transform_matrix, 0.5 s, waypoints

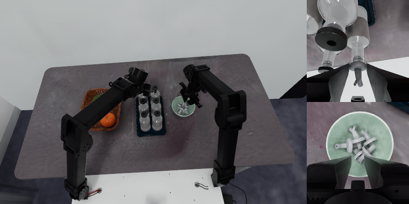R 388 -227 79, -5 11 -99, 92 40 0, 23. L 446 8 163, 57 -19 -80, 34 94 1, 33. Camera -93 -15 920, 51 -3 -86, -9 -100 -1
right matrix: -0.396 0.917 -0.050 0.388 0.911 0.399 0.105 -0.227 0.116 -0.003 -0.993 0.079; gripper: 0.023
left matrix: -0.752 0.337 0.566 0.446 0.275 0.941 -0.195 0.008 -0.598 0.009 -0.801 0.163; gripper: 0.033

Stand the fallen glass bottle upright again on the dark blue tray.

right matrix: -0.742 0.669 -0.039 0.379 0.665 0.743 0.073 -0.226 0.078 0.028 -0.997 0.077; gripper: 0.022
left matrix: -0.758 0.339 0.557 0.443 0.280 0.941 -0.192 0.009 -0.589 0.010 -0.808 0.160; gripper: 0.000
